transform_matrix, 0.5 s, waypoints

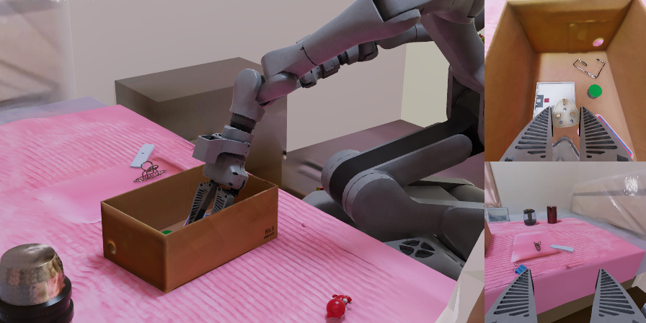R 341 -272 162, 93 -3 -37, -2 -100 3, 119. L 669 304 46, 43 21 -88, 44 -90 0, 51. Camera 1016 1764 833, -27 -88 -38, -96 29 0
right matrix: 0.367 -0.017 0.930 0.341 0.022 -0.999 -0.027 -0.272 0.930 0.031 -0.367 0.162; gripper: 0.119
left matrix: 0.788 0.440 0.431 0.669 0.386 -0.898 0.211 0.304 0.480 0.001 -0.877 0.046; gripper: 0.051

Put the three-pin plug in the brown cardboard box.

left matrix: 0.787 0.439 0.433 0.670 0.386 -0.898 0.210 0.303 0.482 0.002 -0.876 0.046; gripper: 0.066
